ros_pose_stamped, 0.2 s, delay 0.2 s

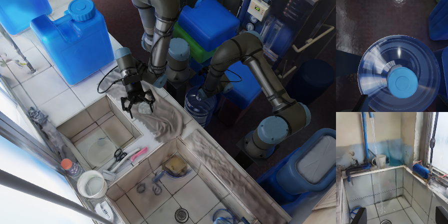R 394 -122 246, 38 88 -26, 92 -40 0, 88. L -241 -250 -348, 0 -21 -98, -100 2 0, 87. Camera 650 324 1284, -30 -33 -89, -74 67 0
right_pose: {position: {x: 0.3939, y: -0.1222, z: 0.2460}, orientation: {x: -0.665, y: -0.436, z: -0.507, w: 0.333}}
right_gripper: {position: 0.0876}
left_pose: {position: {x: -0.2414, y: -0.2498, z: -0.3483}, orientation: {x: 0.695, y: -0.711, z: 0.074, w: 0.074}}
left_gripper: {position: 0.0870}

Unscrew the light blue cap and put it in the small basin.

left_pose: {position: {x: -0.2473, y: -0.2581, z: -0.3999}, orientation: {x: 0.695, y: -0.712, z: 0.075, w: 0.074}}
